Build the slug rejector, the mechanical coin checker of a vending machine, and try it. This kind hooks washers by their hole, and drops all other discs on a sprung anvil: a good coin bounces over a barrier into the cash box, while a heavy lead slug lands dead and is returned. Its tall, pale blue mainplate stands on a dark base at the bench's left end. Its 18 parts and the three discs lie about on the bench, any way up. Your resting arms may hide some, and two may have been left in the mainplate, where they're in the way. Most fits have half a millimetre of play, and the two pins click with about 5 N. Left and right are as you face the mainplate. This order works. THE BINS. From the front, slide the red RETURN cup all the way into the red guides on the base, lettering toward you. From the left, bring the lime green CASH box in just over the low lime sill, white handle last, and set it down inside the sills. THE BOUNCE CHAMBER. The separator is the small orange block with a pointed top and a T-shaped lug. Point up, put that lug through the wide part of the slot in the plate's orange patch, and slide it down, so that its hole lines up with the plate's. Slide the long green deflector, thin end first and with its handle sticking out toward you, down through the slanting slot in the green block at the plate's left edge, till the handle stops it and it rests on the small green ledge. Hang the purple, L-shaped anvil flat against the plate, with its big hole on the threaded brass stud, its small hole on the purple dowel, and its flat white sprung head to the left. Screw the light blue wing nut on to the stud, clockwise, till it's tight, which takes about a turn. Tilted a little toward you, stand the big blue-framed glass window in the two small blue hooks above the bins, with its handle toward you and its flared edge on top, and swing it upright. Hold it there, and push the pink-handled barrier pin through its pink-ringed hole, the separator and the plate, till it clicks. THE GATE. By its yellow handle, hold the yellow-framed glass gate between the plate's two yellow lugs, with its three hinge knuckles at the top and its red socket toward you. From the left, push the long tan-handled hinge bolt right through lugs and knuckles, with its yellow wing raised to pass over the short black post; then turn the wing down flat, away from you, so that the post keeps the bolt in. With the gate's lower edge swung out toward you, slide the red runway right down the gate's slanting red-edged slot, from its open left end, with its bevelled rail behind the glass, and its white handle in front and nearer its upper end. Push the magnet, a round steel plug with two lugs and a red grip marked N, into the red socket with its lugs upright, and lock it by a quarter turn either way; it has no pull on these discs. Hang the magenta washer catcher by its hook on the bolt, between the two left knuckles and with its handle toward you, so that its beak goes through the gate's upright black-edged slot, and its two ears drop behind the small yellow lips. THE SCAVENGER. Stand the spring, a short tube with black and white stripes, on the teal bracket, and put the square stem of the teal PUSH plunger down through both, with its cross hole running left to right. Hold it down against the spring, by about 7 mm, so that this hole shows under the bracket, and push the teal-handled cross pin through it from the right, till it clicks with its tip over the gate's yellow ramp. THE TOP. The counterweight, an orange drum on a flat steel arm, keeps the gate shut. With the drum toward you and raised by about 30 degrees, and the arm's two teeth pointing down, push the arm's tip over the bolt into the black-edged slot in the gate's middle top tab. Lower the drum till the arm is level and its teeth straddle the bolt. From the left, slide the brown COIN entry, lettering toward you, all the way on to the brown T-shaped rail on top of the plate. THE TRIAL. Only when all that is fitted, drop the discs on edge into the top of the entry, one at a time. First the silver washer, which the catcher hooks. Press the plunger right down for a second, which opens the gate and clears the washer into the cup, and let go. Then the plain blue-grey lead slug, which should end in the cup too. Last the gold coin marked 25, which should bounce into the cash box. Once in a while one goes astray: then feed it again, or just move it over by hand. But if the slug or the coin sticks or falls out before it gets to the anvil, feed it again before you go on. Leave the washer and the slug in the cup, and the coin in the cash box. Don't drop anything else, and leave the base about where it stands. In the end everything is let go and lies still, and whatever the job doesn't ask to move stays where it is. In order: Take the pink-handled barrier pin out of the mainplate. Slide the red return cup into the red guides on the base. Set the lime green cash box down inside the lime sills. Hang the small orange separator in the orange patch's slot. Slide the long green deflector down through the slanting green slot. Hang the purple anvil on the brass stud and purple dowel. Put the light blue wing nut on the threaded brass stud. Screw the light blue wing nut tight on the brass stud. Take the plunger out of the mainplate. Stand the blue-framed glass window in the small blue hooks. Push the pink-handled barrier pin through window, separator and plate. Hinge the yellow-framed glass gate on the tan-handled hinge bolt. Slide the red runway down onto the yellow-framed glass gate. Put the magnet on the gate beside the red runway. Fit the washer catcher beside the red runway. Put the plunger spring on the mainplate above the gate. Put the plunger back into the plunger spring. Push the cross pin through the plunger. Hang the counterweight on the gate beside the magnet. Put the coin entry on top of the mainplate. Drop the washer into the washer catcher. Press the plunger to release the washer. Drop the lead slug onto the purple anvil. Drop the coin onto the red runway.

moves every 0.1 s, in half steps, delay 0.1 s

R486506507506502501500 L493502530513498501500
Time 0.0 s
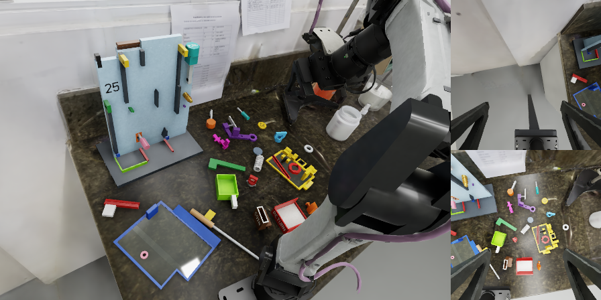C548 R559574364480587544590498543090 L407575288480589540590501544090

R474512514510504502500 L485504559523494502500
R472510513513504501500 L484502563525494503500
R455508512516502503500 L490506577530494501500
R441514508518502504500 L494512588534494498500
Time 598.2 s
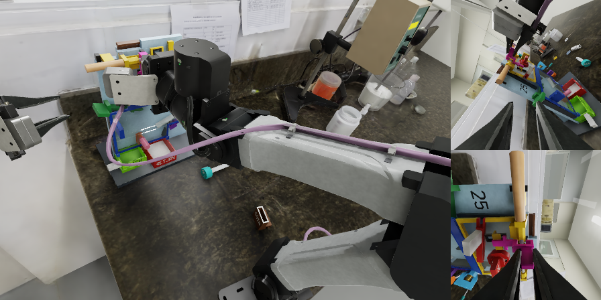C548 R476571359442512581493401510013 L447584334572502569537583459028

R496498503
R499494502
R500494500
R500494500
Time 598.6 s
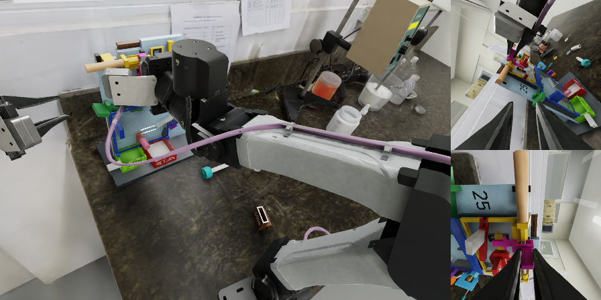C548 R475572359442513581493401510013 L447584334572502569537583459028

R500494500
R500494500
R500494500
hold
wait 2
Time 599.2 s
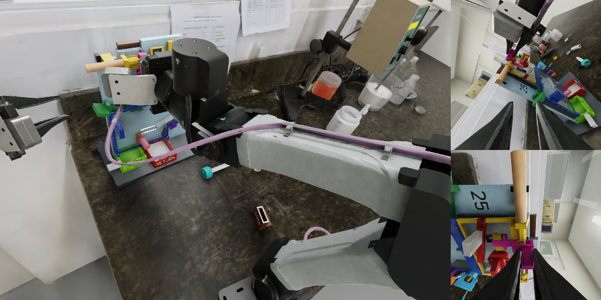C548 R475571359442512581493401510013 L447584334572502569537583459028

R496498503
R496498505
R496498505
R496502503
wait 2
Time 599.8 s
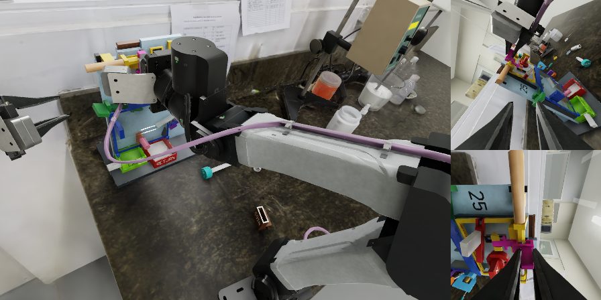C548 R475571360442512581493401510013 L447584334572502569537583459028

hold
R499502502497498501490
hold
hold
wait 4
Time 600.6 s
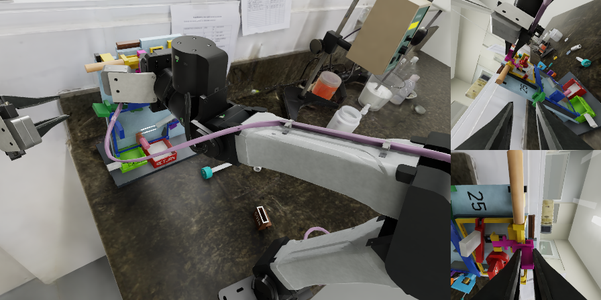C548 R475570360442512580493401510013 L447584334572502569537583459028

hold
R499504502
R499504502
R499504502
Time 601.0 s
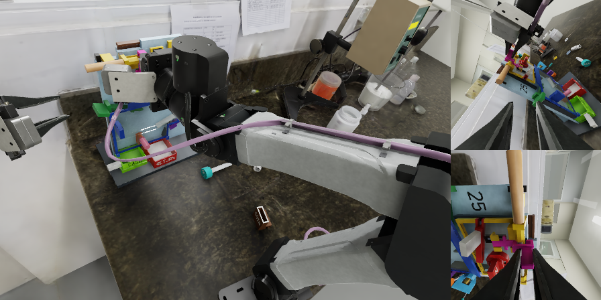C548 R475570360442512580494401511013 L447584334572502569537583459028

R499504502
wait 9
R499502502
hold
hold
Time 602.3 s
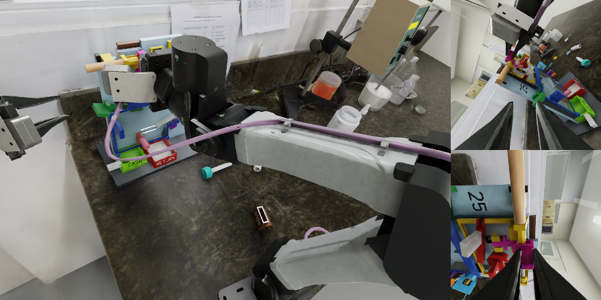C548 R474571361442513580493401511013 L447584334572502569537583459028

hold
hold
hold
hold
R499496502
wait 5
R499496502
R499494502
R499496502
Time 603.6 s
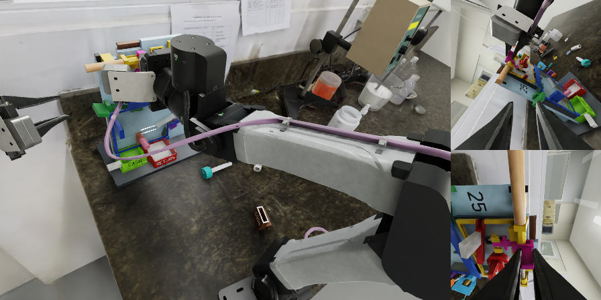C548 R474571361442513580494401511013 L447584334572502569537583459028

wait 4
R500506500
R501510498499502497490
R501514498
R503518499
R501522498
R503526499
R503530499
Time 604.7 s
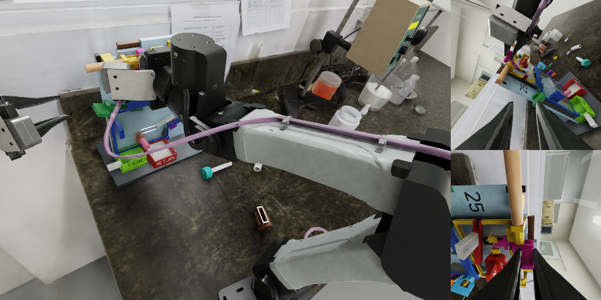C548 R474570361442512580494401511013 L447584334572502569537583459028

R504532497
R504530497
R504528497
R504528497
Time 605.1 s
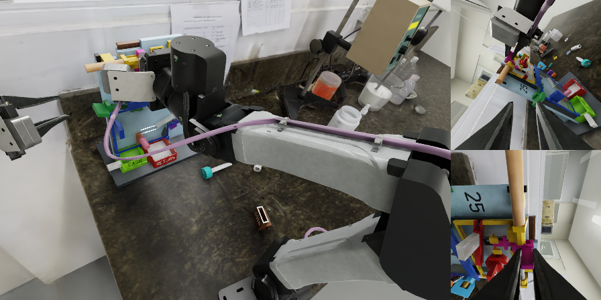C548 R474571361442511580495401510013 L447584334572502569537583459028

R504528497
R504528497
R504526497497502496490
R504524497496502494490
